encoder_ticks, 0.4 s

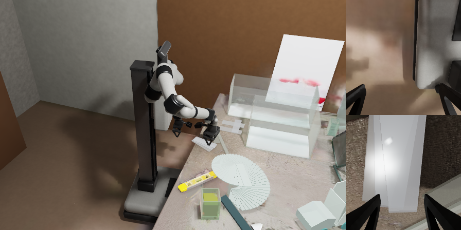R joints -66 60 -89 -116 -36 -13 -60, 358 -140 32, 0 -1 -100, 34 94 -1, 54. L joints 59 60 6 -117 48 40 14, 74 304 -278, 1 0 -100, 0 -100 0, 89. Torso joints 585. Base. Camera 431 -1647 1249, -17 81 -56, 98 20 0
1294,2727,1041,723,1644,1899,1369,54,2723,2726,2115,712,2590,2507,2207,89,585,0,0,2048

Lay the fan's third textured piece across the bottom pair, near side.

1307,2719,1042,738,1633,1897,1378,56,2723,2726,2115,712,2590,2507,2207,90,585,0,0,2048
